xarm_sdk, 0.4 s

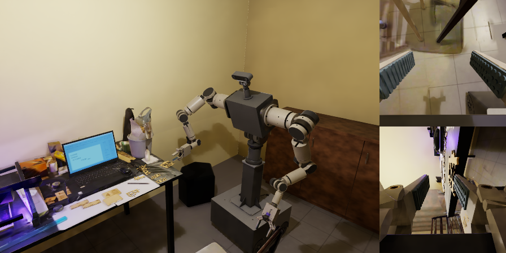R 598 -303 31, 97 25 -6, -5 -3 -100, 37. L 438 435 -238, 52 1 -85, -1 -100 -2, 75. Base. Camera 1527 1151 911, -56 -75 -34, -80 60 0
right.set_servo_cartesian([598.2, -303.1, 30.6, -93.3, -0.7, -75.5])
right.set_gripper_position(416)
left.set_servo_cartesian([437.8, 434.6, -238.1, -178.9, -31.5, -1.1])
left.set_gripper_position(845)
base.move(0.0, 0.0, 0.0)

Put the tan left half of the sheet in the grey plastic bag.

right.set_servo_cartesian([592.8, -295.3, 5.3, -90.1, -0.2, -72.3])
left.set_servo_cartesian([437.7, 434.8, -238.2, -178.9, -31.4, -1.1])
